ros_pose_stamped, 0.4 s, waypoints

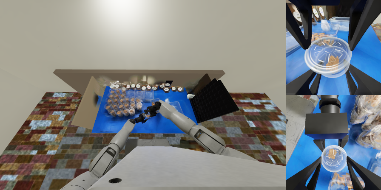R 431 -12 105, -17 44 -88, 92 39 1, 67. L 420 -5 43, 40 -85 -34, -90 -43 0, 55. Base. Camera 160 58 1001, 50 0 -86, 0 -100 0
right_pose: {position: {x: 0.4309, y: -0.0124, z: 0.1055}, orientation: {x: -0.537, y: -0.808, z: -0.137, w: 0.199}}
right_gripper: {position: 0.0673}
left_pose: {position: {x: 0.4202, y: -0.0048, z: 0.0427}, orientation: {x: 0.692, y: -0.439, z: 0.484, w: 0.307}}
left_gripper: {position: 0.0553}
base: {forward: 0.0000, left: 0.0000, turn_left: 0.000}

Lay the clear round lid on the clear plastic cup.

right_pose: {position: {x: 0.4300, y: -0.0131, z: 0.0997}, orientation: {x: -0.538, y: -0.808, z: -0.136, w: 0.199}}
right_gripper: {position: 0.0653}
left_pose: {position: {x: 0.4200, y: -0.0048, z: 0.0426}, orientation: {x: 0.692, y: -0.439, z: 0.484, w: 0.307}}
left_gripper: {position: 0.0534}
